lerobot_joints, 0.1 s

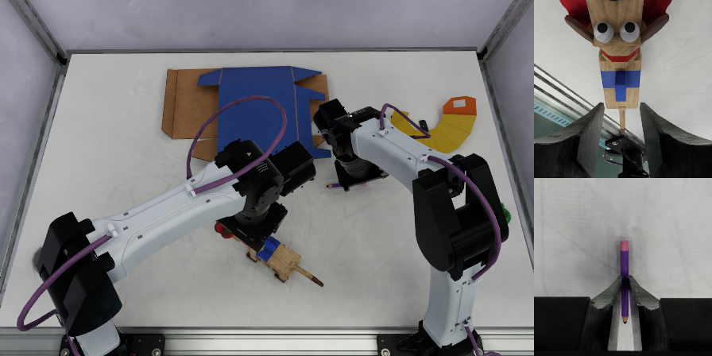R joints 24 118 84 -60 24 107, 357 -186 27, 11 -40 -91, -99 -15 -6, 7. L joints -54 108 95 -79 -7 -107, 198 13 135, 7 9 -99, 80 -60 0, 37. Camera -25 -3 869, 42 1 -91, 0 -100 -1
{"right_j1.pos": 24.0, "right_j2.pos": 117.9, "right_j3.pos": 83.8, "right_j4.pos": -59.6, "right_j5.pos": 24.1, "right_j6.pos": 107.1, "right_grip.pos": 8, "left_j1.pos": -53.8, "left_j2.pos": 107.6, "left_j3.pos": 95.0, "left_j4.pos": -79.3, "left_j5.pos": -6.7, "left_j6.pos": -107.3, "left_grip.pos": 42}

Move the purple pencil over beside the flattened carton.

{"right_j1.pos": 24.2, "right_j2.pos": 117.5, "right_j3.pos": 82.5, "right_j4.pos": -60.3, "right_j5.pos": 23.2, "right_j6.pos": 108.3, "right_grip.pos": 0, "left_j1.pos": -53.8, "left_j2.pos": 106.2, "left_j3.pos": 93.2, "left_j4.pos": -78.1, "left_j5.pos": -5.6, "left_j6.pos": -107.3, "left_grip.pos": 41}
